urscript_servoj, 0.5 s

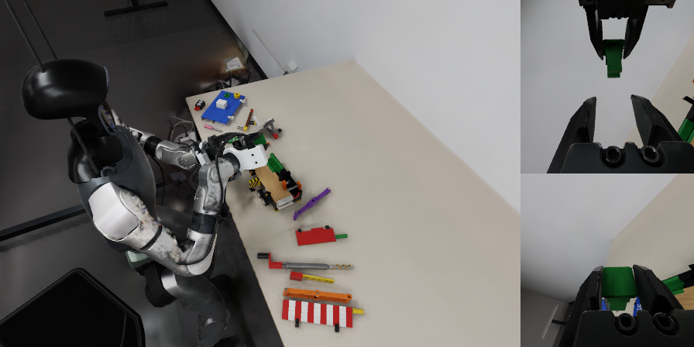R joints -30 -22 27 -27 90 2 -47, 359 -9 223, 91 42 -7, 18 -54 -82, 30. L joints -12 39 -44 -18 33 11 33, 317 47 177, 83 -37 42, 18 -54 -82, 36. Camera 117 -545 792, 26 58 -77, 92 -40 0
servoj([-0.5202, -0.3879, 0.4696, -0.4784, 1.5781, 0.0402, -0.8150]) # right
rq_move(162) # right
servoj([-0.2031, 0.6728, -0.7679, -0.3224, 0.5838, 0.1968, 0.5837]) # left
rq_move(142) # left

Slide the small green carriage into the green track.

rq_move(255) # right
servoj([-0.2499, 0.6297, -0.7974, -0.3152, 0.6186, 0.2251, 0.5573]) # left
rq_move(144) # left
